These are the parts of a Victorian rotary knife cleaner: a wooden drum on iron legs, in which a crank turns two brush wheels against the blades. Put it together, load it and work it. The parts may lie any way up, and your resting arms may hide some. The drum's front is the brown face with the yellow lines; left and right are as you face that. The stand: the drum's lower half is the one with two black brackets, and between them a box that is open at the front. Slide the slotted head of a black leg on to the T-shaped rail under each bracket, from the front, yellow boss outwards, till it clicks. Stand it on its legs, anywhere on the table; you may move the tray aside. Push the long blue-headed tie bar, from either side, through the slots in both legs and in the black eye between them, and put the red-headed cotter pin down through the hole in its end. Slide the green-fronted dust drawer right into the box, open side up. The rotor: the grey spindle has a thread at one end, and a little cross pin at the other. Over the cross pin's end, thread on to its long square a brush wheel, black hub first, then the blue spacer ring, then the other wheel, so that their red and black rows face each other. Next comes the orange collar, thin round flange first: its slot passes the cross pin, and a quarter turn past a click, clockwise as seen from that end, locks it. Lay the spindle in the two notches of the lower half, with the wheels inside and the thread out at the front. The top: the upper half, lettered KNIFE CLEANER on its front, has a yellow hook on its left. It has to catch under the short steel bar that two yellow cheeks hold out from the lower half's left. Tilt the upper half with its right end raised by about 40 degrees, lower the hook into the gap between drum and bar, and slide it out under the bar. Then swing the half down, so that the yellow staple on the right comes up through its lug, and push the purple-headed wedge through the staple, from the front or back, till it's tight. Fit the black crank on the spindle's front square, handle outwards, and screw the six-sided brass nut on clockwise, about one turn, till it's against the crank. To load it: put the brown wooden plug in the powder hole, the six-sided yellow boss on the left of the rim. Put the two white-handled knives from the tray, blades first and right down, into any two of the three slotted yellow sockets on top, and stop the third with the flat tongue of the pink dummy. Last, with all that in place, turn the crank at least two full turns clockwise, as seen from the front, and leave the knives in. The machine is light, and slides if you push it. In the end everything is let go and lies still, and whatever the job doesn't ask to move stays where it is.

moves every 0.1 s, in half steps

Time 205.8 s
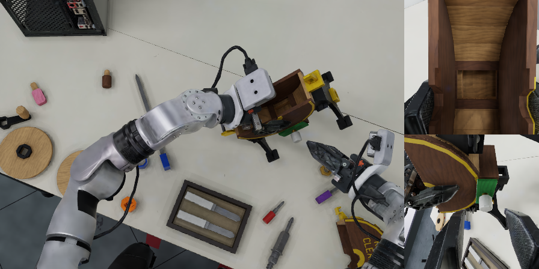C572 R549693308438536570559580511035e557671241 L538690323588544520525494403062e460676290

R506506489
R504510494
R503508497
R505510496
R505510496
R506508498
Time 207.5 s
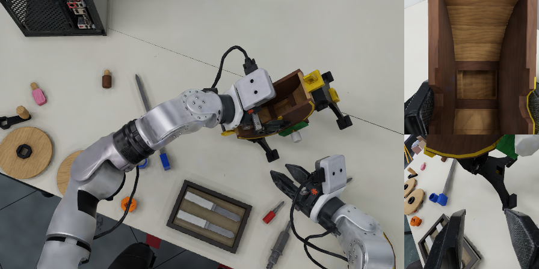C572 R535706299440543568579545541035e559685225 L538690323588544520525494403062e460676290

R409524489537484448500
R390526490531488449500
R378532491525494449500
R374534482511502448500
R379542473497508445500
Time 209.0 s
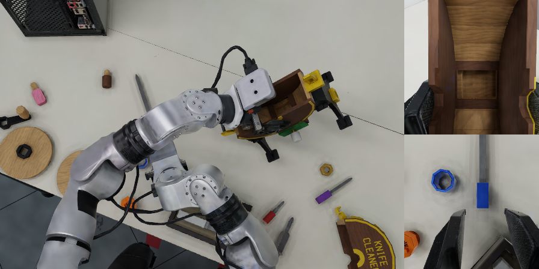C572 R483725306484589544594501533035e521689260 L538690323588544520525494403062e460676290

R492504497
R493500499
R491500499
R491500499
R493500499
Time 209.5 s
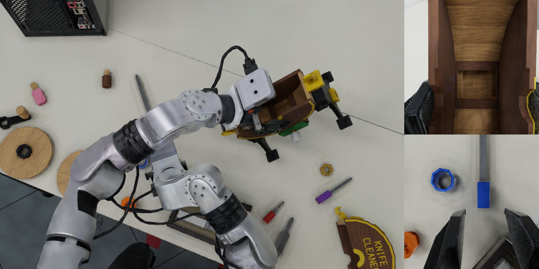C572 R482726306484589543594501533035e521689260 L538690323588544520525494403062e460676290

R495498498
hold
hold
hold
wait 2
R500520511
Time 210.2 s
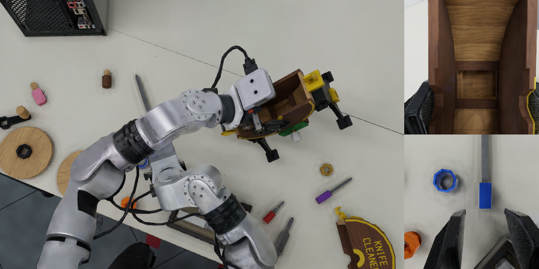C572 R482726306483589543594501534035e520689260 L538690323588544520525494403062e460676290

R499538520
R503544525
R502538521
R500528517
R502524514
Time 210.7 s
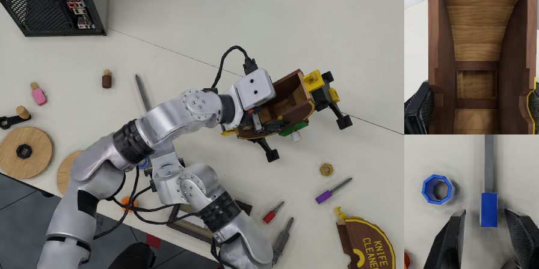C572 R481733309483589543594502534035e518688260 L538690323588544520525494403062e460676290

R503518512
R503516512
R503510507
R504504505
R503500503501500497465
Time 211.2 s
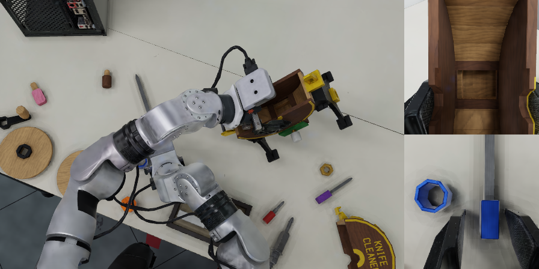C572 R480736310483589543594502533028e517688260 L538690323588544520525494403062e460676290

R503500503501500497465
R505500502501500497480
R505502502501500497487
R503500501500500500487
R503500501500500500487
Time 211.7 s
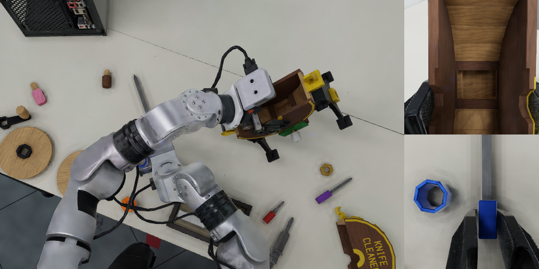C572 R481736310484589543594501534014e518688260 L538690323588544520525494403062e460676290

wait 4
R524462490508496493490
R546424481516490485490
R575414468527482476490
R583424456534472471490
R596440450538470465490
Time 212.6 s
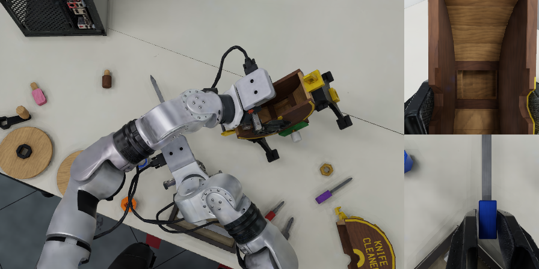C572 R498724305496583555589477541014e531690255 L538690323588544520525494403062e460676290

R597442452539468463490
R593446454539468463490e599482441
R594448456541470462490e600472427
R590454455543470461490
R585454459543470463490
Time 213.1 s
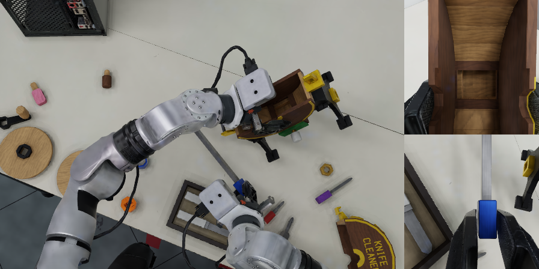C572 R520717294504569573568445548014e551688241 L538690323588544520525494403062e460676290

R589448469547470462490
R581444472550466463490
R569446472548462464490 L466474507501502504490
R562448473546458464490 L432448514502504506490
R569448474546458464490 L410432517501506508490
